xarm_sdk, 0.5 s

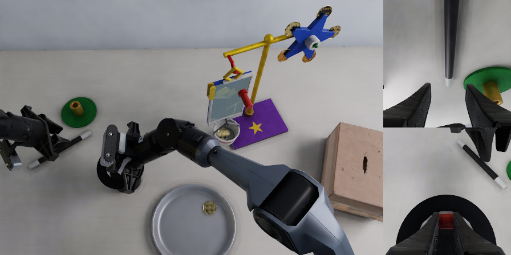R 302 196 103, -2 71 -71, 100 3 0, 15. L 393 351 63, 29 -39 -87, 81 59 0, 40. Camera 2 -2 862, 47 2 -88, 2 -100 -1
right.set_servo_cartesian([301.9, 196.4, 103.1, 179.7, -45.0, 91.9])
right.set_gripper_position(131)
left.set_servo_cartesian([392.6, 350.8, 62.6, 180.0, 29.2, 126.0])
left.set_gripper_position(339)

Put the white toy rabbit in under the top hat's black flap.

right.set_servo_cartesian([304.8, 197.7, 103.2, 179.7, -45.0, 90.8])
right.set_gripper_position(69)
left.set_servo_cartesian([393.9, 350.5, 64.0, 179.6, 29.7, 126.2])
left.set_gripper_position(329)
